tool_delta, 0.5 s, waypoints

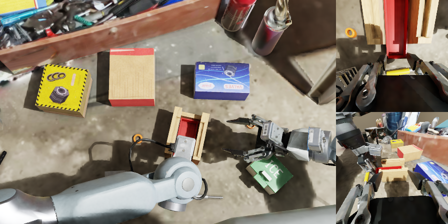R 149 1039 215, -88 42 20, 22 0 97, 72. L 32 1142 143, 4 98 19, 98 0 -21, 50. Camera 1177, 0 97 26, 100 0 0

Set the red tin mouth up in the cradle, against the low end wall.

R500500500500500500501 L505501512500498501458
